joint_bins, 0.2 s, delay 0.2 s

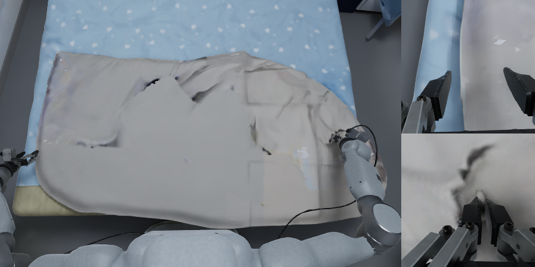R joints -18 18 -47 55 116 -25 15, 477 -725 100, 37 -28 -89, -62 -78 -1, 10. L joints 65 -26 -26 -45 -49 21 40, 410 734 112, 60 -3 -80, 9 -99 11, 58. Camera 145 -1 1367, 27 -4 -96, -1 -100 4

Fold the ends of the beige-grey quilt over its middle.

128 128 128 128 128 128 128 0 117 125 135 134 135 128 130 148
